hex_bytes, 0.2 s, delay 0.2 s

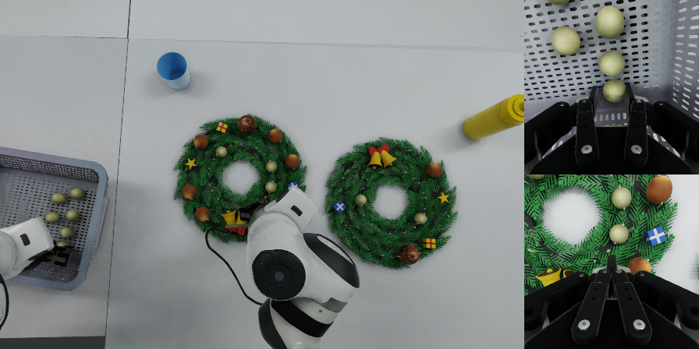R 23 775 50, -2 94 34, 100 0 5, 0. L -463 806 -55, -1 100 0, 96 1 -29, 37. Camera 867, 1 99 15, 100 -1 0

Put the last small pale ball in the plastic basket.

7EF8108057EE7F57FEFF1800800800800800800947
